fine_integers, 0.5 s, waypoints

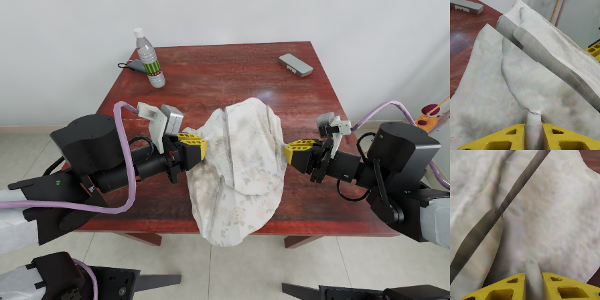R 299 -139 149, 50 83 -24, 78 -56 -30, 9. L 272 63 197, 59 -77 -25, -73 -64 24, 9. Camera 49 -17 502, 57 7 -82, 7 -100 -4
29883,-13924,14876,-18796,-7038,-12366,902,27208,6329,19737,19453,-6752,13345,908

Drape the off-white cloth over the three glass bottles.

29921,-13960,14888,-18836,-7051,-12407,3488,27189,6343,19645,19468,-6746,13345,3488
